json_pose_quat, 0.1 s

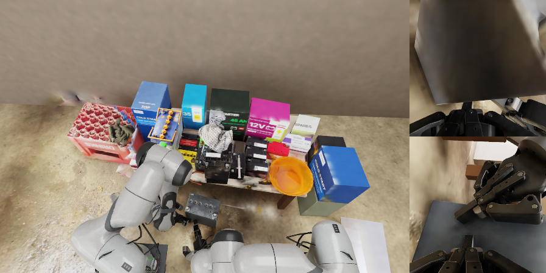R 246 121 83, 95 28 -17, 14 14 98, 0. L 256 162 70, 10 -67 -74, -52 -67 53, 0. Camera -87 36 1490, 55 4 -83, 6 -100 -1
{"right": {"position": [0.246, 0.121, 0.083], "rotation": [0.410, 0.428, 0.634, 0.497], "gripper": 0.000}, "left": {"position": [0.256, 0.162, 0.070], "rotation": [0.333, 0.901, -0.237, 0.142], "gripper": 0.000}}

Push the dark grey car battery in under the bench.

{"right": {"position": [0.276, 0.112, 0.090], "rotation": [0.426, 0.432, 0.620, 0.497]}, "left": {"position": [0.287, 0.156, 0.078], "rotation": [0.327, 0.901, -0.232, 0.165]}}
